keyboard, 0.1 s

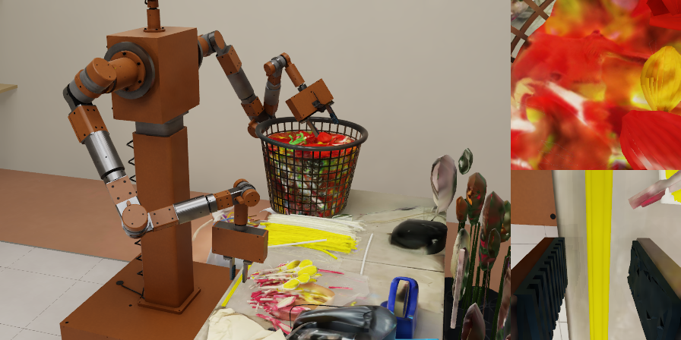R -50 904 1560, -4 100 3, 95 5 -31, 29. L 259 600 2105, 53 82 -21, -75 35 -56, 88. Camera 927, 0 34 94, 100 0 0

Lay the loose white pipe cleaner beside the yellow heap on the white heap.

R> a1 r5
